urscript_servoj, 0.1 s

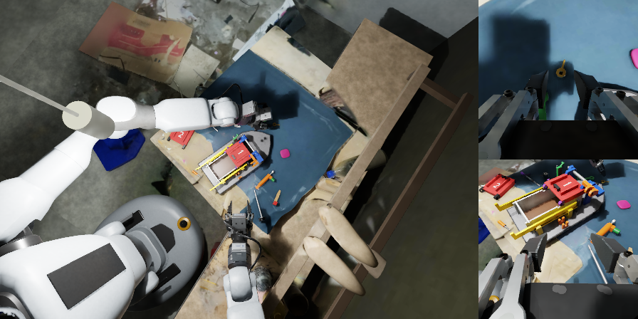R joints 37 37 -115 113 76 8 9, 443 -73 135, 46 63 -62, 82 -58 2, 60. L joints -4 -69 63 -42 -77 20 5, 764 124 26, 59 -33 -73, -47 -88 1, 37. Camera 463 -40 1087, 8 11 -99, 81 -59 0
servoj([0.6376, 0.6460, -2.0011, 1.9784, 1.3280, 0.1351, 0.1487]) # right
rq_move(101) # right
servoj([-0.0627, -1.2077, 1.1046, -0.7413, -1.3432, 0.3411, 0.0881]) # left
rq_move(160) # left

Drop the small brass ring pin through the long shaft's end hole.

rq_move(99) # right
servoj([-0.0506, -1.2206, 1.1100, -0.7191, -1.3358, 0.3242, 0.0909]) # left
rq_move(161) # left
